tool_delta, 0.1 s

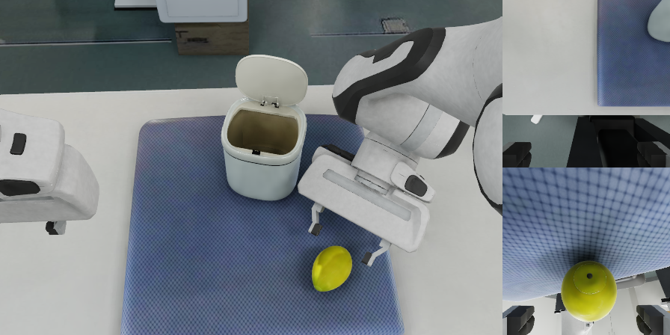R 139 757 377, -46 55 -70, 83 -2 -56, 78. L -248 502 269, 0 100 2, 100 0 4, 78. Camera 874, 0 83 56, 100 0 0

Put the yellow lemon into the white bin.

R508502522500503497500
